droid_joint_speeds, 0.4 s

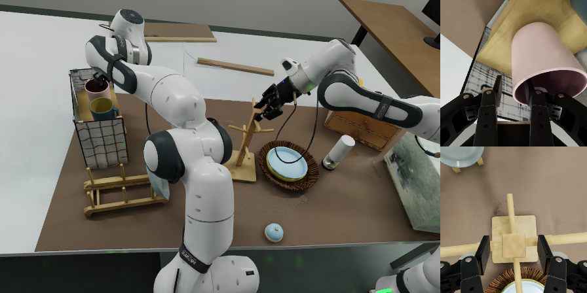R joints 9 26 41 -78 2 123 -37, 521 181 310, 8 51 -86, 99 -17 -1, 57. L joints 3 35 23 -69 1 123 145, 737 723 225, 24 34 -91, -83 56 0, 33. Camera -212 522 966, 64 -21 -74, -11 -98 18

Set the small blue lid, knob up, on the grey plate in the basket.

[-0.03, -0.04, 0.01, 0.00, 0.02, -0.04, -0.02, 0.35, -0.02, -0.04, 0.01, -0.01, 0.01, -0.04, -0.01, 0.62]
